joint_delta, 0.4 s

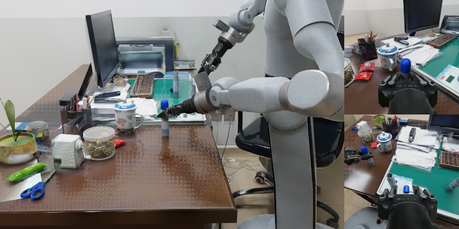R joints 40 22 -112 135 92 -16 25, 365 -129 150, 47 42 -78, 62 -78 -5, 45. L joints 96 -47 -8 -121 -32 11 -21, 411 145 78, 86 -29 -43, -32 -95 0, 27. Camera -62 1186 488, 36 -87 -34, -92 -38 -1

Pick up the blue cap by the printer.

R400524482456412576514501 L512505496492500495498529
